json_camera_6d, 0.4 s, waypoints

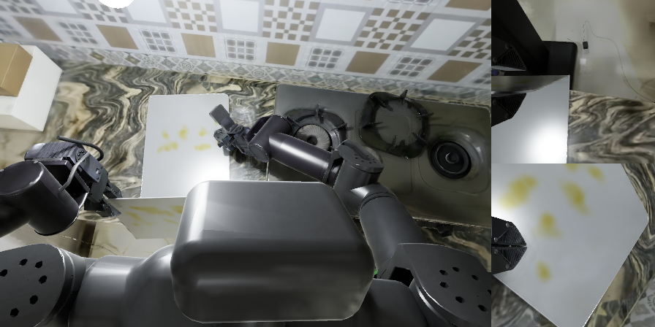R -106 -115 1006, -45 -18 88, 69 -70 21, 0. L -353 117 705, 3 52 85, -1 -85 52, 28. Camera 959, 0 -28 -96
{"right": {"position": [-0.106, -0.115, 1.006], "rotation": [-0.573, -0.694, -0.437, 0.686, -0.697, 0.208], "gripper": 0.000}, "left": {"position": [-0.353, 0.117, 0.705], "rotation": [-0.999, 0.029, 0.022, -0.013, -0.853, 0.522], "gripper": 0.028}}

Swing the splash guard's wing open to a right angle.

{"right": {"position": [-0.094, -0.107, 1.017], "rotation": [-0.584, -0.696, -0.418, 0.689, -0.697, 0.199], "gripper": 0.000}, "left": {"position": [-0.353, 0.133, 0.690], "rotation": [-0.999, 0.036, 0.041, -0.013, -0.885, 0.465], "gripper": 0.014}}
